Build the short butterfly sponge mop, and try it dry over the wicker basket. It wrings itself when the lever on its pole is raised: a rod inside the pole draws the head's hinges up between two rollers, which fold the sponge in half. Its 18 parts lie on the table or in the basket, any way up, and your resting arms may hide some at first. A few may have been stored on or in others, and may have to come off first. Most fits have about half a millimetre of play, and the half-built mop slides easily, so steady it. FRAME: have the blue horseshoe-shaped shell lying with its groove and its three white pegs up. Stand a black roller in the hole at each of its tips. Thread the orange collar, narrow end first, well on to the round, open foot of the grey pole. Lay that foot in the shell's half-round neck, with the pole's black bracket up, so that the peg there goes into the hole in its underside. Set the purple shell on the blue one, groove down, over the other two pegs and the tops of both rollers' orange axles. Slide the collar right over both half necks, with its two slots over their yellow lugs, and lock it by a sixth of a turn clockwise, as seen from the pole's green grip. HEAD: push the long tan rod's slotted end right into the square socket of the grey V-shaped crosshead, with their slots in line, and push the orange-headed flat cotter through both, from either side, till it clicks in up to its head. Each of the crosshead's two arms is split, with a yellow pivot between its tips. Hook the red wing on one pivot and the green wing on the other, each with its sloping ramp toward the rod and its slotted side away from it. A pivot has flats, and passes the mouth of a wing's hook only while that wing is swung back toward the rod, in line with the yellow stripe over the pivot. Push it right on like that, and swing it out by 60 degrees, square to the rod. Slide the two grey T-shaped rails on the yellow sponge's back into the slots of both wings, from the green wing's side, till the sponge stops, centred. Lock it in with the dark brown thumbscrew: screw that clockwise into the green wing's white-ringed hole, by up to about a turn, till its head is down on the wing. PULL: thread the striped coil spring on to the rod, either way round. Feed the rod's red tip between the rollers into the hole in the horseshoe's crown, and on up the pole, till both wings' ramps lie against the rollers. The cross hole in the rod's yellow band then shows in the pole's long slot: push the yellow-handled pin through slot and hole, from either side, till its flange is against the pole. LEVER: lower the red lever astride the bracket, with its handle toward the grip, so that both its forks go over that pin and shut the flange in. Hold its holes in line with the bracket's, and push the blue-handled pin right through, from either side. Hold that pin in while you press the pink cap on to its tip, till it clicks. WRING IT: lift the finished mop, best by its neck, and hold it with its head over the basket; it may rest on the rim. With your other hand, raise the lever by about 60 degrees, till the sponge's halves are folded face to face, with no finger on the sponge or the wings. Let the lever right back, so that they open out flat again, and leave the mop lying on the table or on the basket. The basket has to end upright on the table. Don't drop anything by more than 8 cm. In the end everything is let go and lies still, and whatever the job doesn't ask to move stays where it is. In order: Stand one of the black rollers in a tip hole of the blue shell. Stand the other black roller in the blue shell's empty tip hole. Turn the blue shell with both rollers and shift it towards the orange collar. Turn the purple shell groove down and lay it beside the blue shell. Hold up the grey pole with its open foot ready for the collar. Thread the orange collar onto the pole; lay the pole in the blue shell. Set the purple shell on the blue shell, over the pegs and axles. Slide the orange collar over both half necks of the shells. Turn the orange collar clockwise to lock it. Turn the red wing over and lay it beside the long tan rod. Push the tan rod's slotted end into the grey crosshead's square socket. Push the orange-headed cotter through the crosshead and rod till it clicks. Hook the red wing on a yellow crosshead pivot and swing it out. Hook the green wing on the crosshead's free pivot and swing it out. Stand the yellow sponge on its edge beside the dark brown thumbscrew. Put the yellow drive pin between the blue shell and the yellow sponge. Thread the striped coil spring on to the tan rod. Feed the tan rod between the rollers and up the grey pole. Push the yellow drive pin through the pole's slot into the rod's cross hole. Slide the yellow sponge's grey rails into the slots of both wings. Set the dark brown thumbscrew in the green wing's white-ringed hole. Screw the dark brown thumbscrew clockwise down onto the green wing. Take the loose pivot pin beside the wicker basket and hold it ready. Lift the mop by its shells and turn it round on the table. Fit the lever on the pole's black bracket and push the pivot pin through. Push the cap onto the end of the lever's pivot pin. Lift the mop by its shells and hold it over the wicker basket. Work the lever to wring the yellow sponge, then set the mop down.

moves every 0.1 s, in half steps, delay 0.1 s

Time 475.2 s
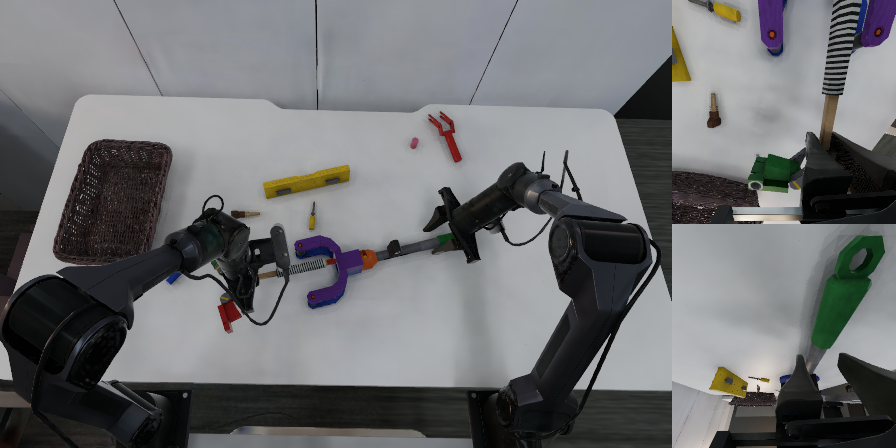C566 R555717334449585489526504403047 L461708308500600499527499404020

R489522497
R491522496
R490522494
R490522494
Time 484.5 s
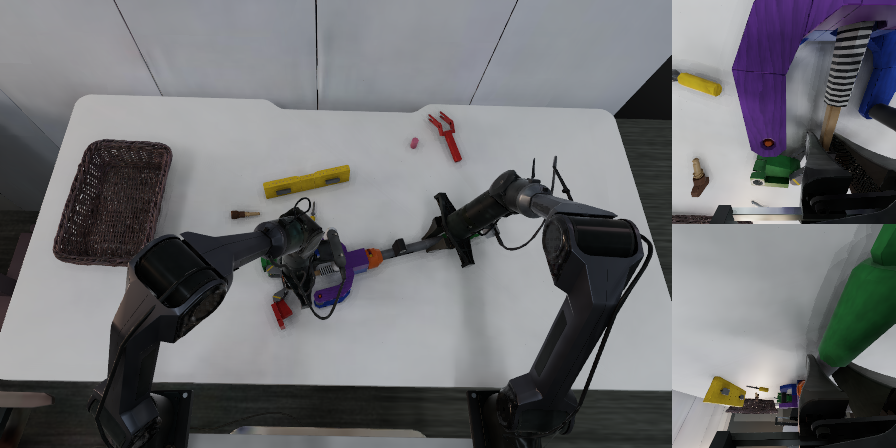C566 R555723334451587491526505404021 L483725313490599493529496404021

R478504493 L578488530516502475490
R477504491 L576488530518502475490
R477504491 L576488530518502475490
R477504491 L576488530518502475490
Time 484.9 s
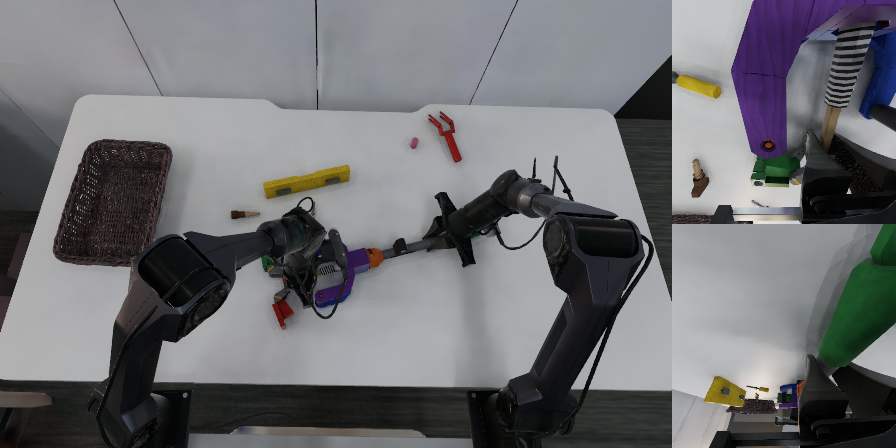C566 R555722335451587491526505404021 L483725313490599493529496404021

R475504492 L576488530518502475490
R475504492 L576488530518502475490
R475504492 L576488530518502475490
R477504489495500503490 L576488530518502475490
R477504489495500503490 L576488530518502475490
R475504490495500505490 L576488530518502475490
R475504490495500505490 L576486530518502473490
R477504489495500503490 L574486531518502473490
R477504489495500503490 L574488531518504475490
R475504490495500503490 L576488530518502475490
R475504490495500503490 L576488530518502473490
R475504490495500505490 L576486530518502473490
R477504489495500503490 L500500500500500500490
R477504489495500503490
R475504490495500505490 L509498502
R481504490 L511500503
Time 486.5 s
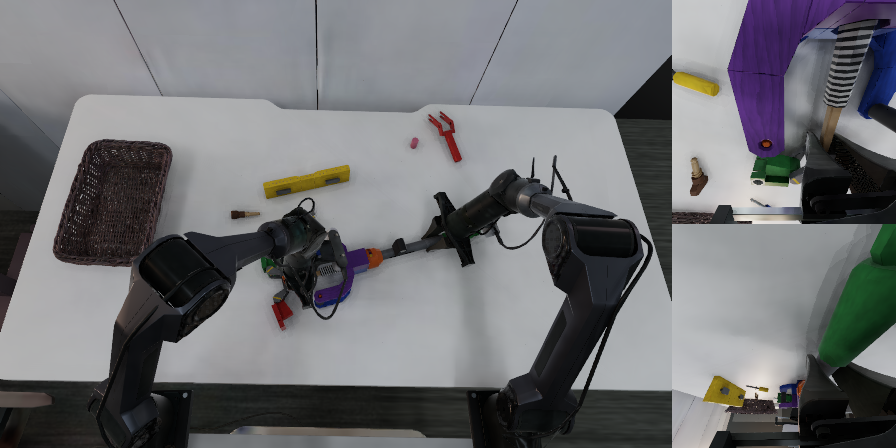C566 R554722335451587491527505404021 L482725313488599492530496405021

R485504491 L516500506504502493490
R488504493 L518500506504502493490
R490504492 L520500505504500493490
R490502492 L518500506504500493490
R490502492 L518498506504500491490
R490504492 L516496506504500491490
